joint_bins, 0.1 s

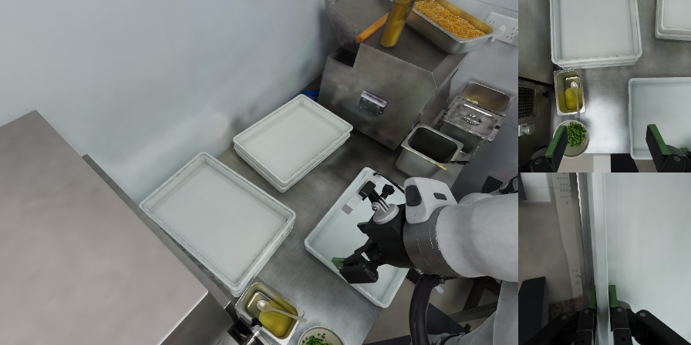R joints 45 15 22 -148 -70 154 44, 178 80 26, 35 -1 -94, 94 0 35, 16. L joints 5 -62 6 -161 2 127 10, 349 366 394, 46 2 -89, 1 -100 -2, 91. Camera 352 625 910, 38 -43 -82, -75 -66 0

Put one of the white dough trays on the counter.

128 128 128 128 128 128 128 13 128 128 128 128 128 128 128 255
